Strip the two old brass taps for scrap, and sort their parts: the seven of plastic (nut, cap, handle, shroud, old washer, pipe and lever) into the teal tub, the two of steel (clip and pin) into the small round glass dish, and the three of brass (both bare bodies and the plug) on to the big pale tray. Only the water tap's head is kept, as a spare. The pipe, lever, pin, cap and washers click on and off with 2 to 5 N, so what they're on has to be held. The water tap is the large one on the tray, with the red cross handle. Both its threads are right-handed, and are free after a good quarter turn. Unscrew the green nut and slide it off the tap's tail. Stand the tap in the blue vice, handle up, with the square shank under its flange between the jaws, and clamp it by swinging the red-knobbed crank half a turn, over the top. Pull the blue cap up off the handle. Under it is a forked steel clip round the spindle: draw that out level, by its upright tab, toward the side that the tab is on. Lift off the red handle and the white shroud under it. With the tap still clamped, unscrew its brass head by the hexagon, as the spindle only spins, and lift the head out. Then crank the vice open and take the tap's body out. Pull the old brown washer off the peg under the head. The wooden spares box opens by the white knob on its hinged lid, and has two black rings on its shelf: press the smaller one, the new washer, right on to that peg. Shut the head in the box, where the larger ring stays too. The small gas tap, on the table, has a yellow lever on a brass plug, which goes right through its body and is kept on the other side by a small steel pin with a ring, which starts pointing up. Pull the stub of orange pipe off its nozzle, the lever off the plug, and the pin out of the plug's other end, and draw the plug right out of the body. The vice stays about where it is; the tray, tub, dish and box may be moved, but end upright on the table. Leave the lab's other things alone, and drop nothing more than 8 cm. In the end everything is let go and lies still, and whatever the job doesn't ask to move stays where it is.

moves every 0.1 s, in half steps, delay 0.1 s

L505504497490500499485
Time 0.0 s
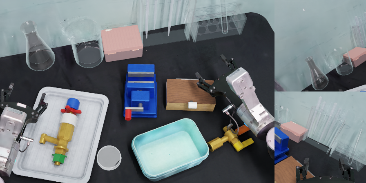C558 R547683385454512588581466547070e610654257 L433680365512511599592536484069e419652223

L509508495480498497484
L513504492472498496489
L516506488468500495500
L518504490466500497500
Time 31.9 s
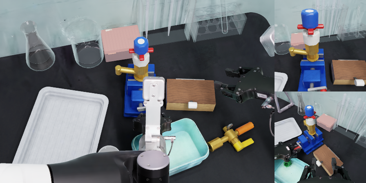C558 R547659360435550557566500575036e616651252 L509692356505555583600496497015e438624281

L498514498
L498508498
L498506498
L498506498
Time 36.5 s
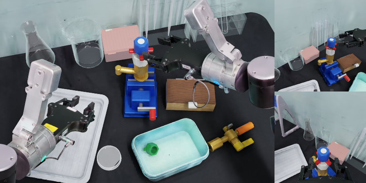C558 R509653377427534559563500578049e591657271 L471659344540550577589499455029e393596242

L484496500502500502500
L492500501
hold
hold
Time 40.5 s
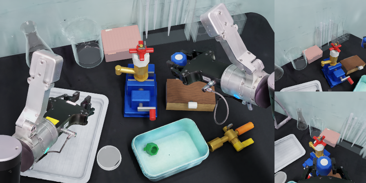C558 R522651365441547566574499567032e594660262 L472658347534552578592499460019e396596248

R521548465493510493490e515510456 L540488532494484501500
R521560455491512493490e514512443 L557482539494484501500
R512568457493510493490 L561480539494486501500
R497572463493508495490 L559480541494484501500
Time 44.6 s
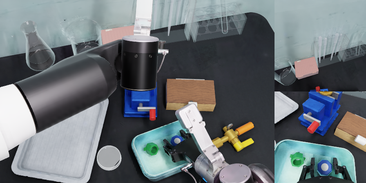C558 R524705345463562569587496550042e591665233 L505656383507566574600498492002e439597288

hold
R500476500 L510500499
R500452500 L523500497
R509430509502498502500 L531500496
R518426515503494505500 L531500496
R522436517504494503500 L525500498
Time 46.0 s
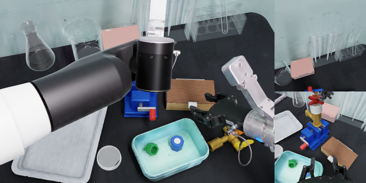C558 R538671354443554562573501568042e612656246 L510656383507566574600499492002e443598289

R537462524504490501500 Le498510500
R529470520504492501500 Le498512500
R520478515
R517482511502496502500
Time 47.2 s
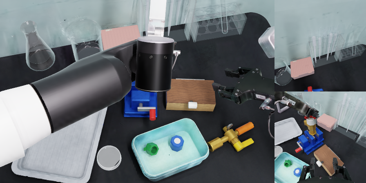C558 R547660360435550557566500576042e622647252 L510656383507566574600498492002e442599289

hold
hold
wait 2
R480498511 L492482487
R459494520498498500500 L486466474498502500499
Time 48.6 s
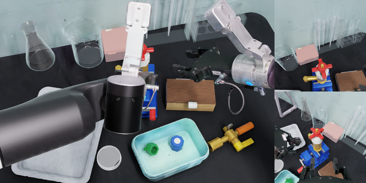C558 R522656372433554552561500579042e606648275 L499664364511568573599501485002e424602280

R437488531498496498500 L473556448496504499499
R446488524 L471554451498504502499
R455488520500496498500 L473556450496504501499
R461494517 L471556449496504501499
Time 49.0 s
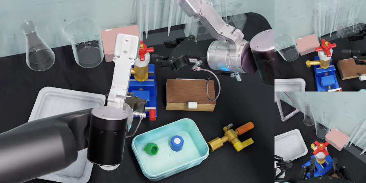C558 R513655376433555550560500580042e600646282 L494674355513569571598500482002e418606275

R474496510 L473554450
R488498502 L471556449496504499499
L471556449496506499499
Re510492503 L469556449496504501499
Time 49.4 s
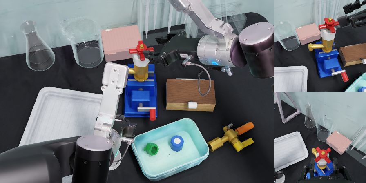C558 R509654378433555549559500581042e597644285 L489684346515570570598500479002e413609270

Re510490503 L471556447496504501499e477524466
L475554452e479524465
L483536467
L489534476496502501499
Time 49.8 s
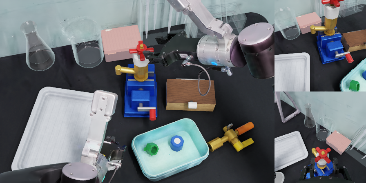C558 R509654378433555549559499581042e598643286 L484694337516571569597501476002e408613264

L492534483
L488540482
L490532486
L493526493
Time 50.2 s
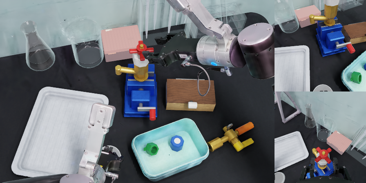C558 R509654378433555549559500581042e598643286 L482700334517572568597501475002e408615262

Re510490503 L496522497
Re512490504 L498520500
R504500501 L500518498
L500518500
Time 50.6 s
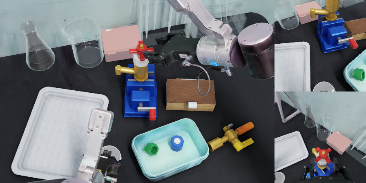C558 R509654378433555549559499581042e599642286 L481704333516572568597501475002e408617262

L502518500
L502516498
L500510498
L500506500
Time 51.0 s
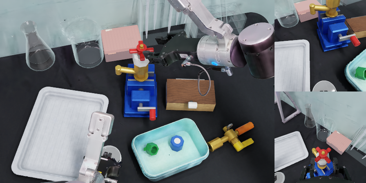C558 R509654378433555549559500581042e600642286 L481706333516572567597501475002e409618262

hold
hold
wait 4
R489508508 L500500500500502500514
R479518517 L500500500500502500511
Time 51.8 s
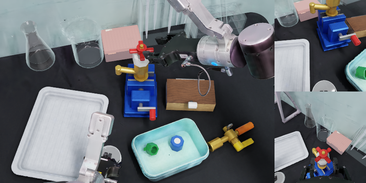C558 R508654379433555550559499581042e599642287 L482707333517572567597501475004e409618262

R473524520498498500500 L498500500500500500508
R471524520
R473520518
R474520514
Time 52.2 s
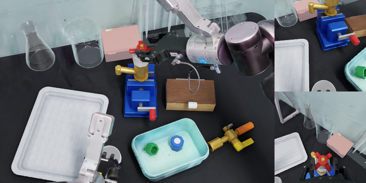C558 R503659383432555549558500581042e595641289 L482707333517572567597501475012e409618262

R485512508500498500468
R494506501500500500468
R500502500500500500479
R500502500500500500488
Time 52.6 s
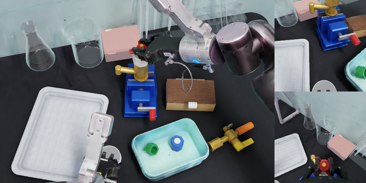C558 R501660384432555549558499581023e593641290 L481707333517572567597501475012e409618262

R500502500500500500488
R502502500498500500488
R502490500 L500476500
R500478500 L500454500
R500464502 L497434506504502499500
R498456502 L495426509507504497500
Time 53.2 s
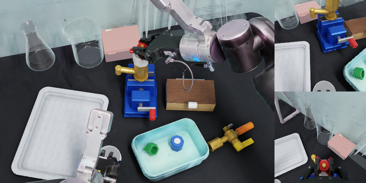C558 R501658383433556548558500581023e593640291 L481700333517572568597501474012e407614261

R500464502 L493440509504504499500
R500480500 L486442514508506497500
R500492500 L481436517511510494500
Re510490503 L475438519511508494500
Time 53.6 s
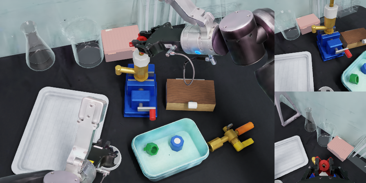C558 R501654383432556548558500582023e593639292 L480689335522568570595500470012e402609257

Re512490504 L475436521513508496500e472480455
R504498503 L475432521515510496500e473482452
L475438519513508494500
L475442519511508496500
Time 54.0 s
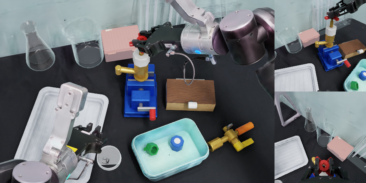C558 R501653384432556548558500581023e594638292 L474675339531560574593499462012e396604248

L479446517511508496500
L482452515510506497500
L486464512507504497500
L491474509505504497500
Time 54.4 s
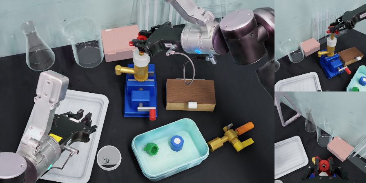C558 R501653383432556548558500582023e594638293 L471666341536555576591499458012e394601242

L491478507
L489482506504502499500
L493482507
Re510492503 L491486507504502501500
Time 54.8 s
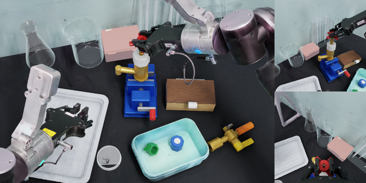C558 R501653384432556548558500581023e594638293 L470662342538552576590499456012e393599240

Re512490504 L493484507
L493486507502502498500
L495484505
L493490505
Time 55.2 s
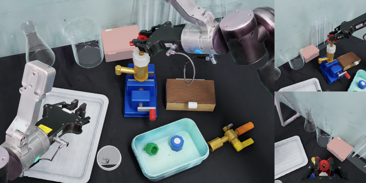C558 R502653384432556548558500581023e595637293 L469659343540551576589499454012e393599239

L497496504
hold
hold
hold
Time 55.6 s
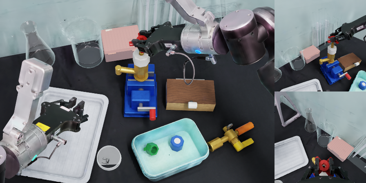C558 R501653383432556548558500582023e595637292 L469659344540550576589499454012e393598238

R505512479498504500490
R513522455496508499490
R514534435492508499490
R516538432490510499490
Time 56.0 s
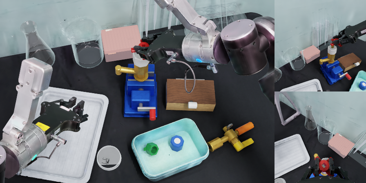C558 R503655379434556550561501579023e597640289 L469659344540550577589499454012e393598238

R516546430488508498490
R514548431490508501490e521534451
R514540435492510501490e523528451
R516546434492510499490
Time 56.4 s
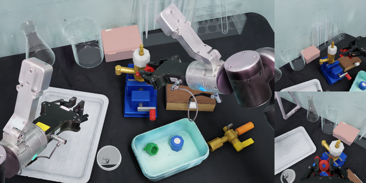C558 R506662366438560551567505574023e600648280 L469659344540550576589499454012e393598238

R508528459494504499490
R508532461494504499490
R513536453494508499490
R512550435492508501490e525514451
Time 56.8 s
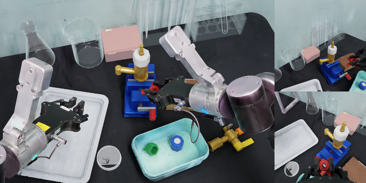C558 R509670356443563552571507570023e603652271 L469659344540550576589499454012e393598238

R511552439492508501490e533506456
R517558442492506497490
R513558441492506499490
R513560441492508499490
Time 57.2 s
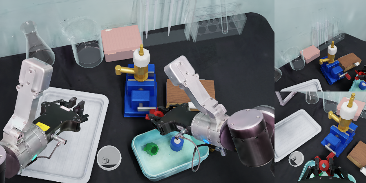C558 R511679345445565553575510565023e607655261 L469659344540550576589499454012e393598238

R512560443492508499490
R510558445492506499490e524496463
R506538462494504499490e522490485
R508536475
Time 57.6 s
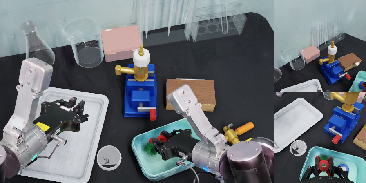C558 R514689336448568552578513561023e610656253 L469659344540550576589499454012e393598238

R505534482498502500490
R505542477
R505532482496502499490
R504528488
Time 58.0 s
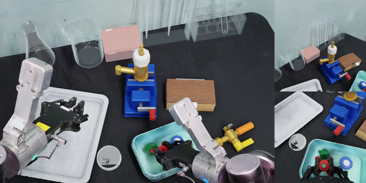C558 R514694333449568553579513560023e612655252 L469659344540550576589499454012e393598238

R503524496
R501522496
R501520496
R501520496
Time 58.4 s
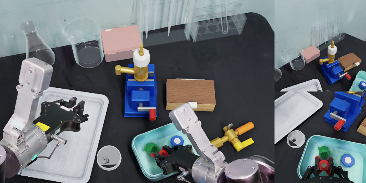C558 R514699332449568553579513560023e612655251 L469659344540550576589499454012e393598238

R501520496
R501518496
R500510498
R500504498
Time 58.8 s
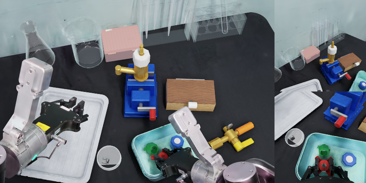C558 R515701332449568552579513560023e612655250 L469659344540550576589499454012e393598238

hold
hold
R500502498498500500514
R500502498498500500511
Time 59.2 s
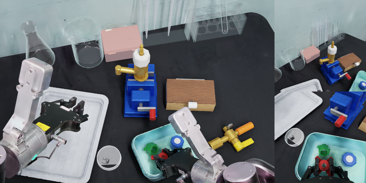C558 R515702332449568552579513560024e612655250 L469659344540550576589499454012e393598238

R500500500500500500508
hold
hold
hold
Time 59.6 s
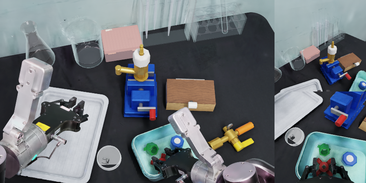C558 R514702332449569552579513560033e612655251 L469659344540550576589499454012e393598238

R500476500
R500452500
R495428521504496501523
R492418541506492501523
R489420573508488499515
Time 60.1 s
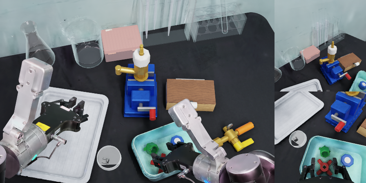C558 R514693333449569550578513561047e611654254 L469659344540550576589499454012e393598238

R489428591510484497500
R491434604511484496500
R491436602511484496500e499442603
R491436602511484496500e500432599
